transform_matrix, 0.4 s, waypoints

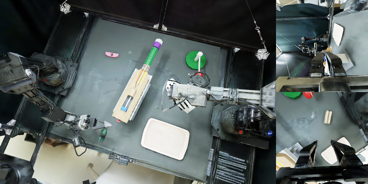R 14 -176 137, 16 -24 -96, -66 -75 7, 46. L -182 97 142, 7 -100 0, -1 0 -100, 0. Camera -204 -40 936, 24 7 -97, 26 -97 0
right matrix: 0.734 -0.659 0.163 0.014 -0.619 -0.748 -0.239 -0.176 0.279 0.075 -0.957 0.137; gripper: 0.046
left matrix: -0.997 -0.007 0.072 -0.182 -0.072 0.000 -0.997 0.097 0.007 -1.000 0.000 0.142; gripper: 0.000

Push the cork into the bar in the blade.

right matrix: 0.523 -0.778 0.348 0.054 -0.647 -0.628 -0.432 -0.254 0.555 0.000 -0.832 0.077; gripper: 0.047
left matrix: -0.997 -0.007 0.071 -0.182 -0.071 -0.001 -0.997 0.097 0.007 -1.000 0.000 0.142
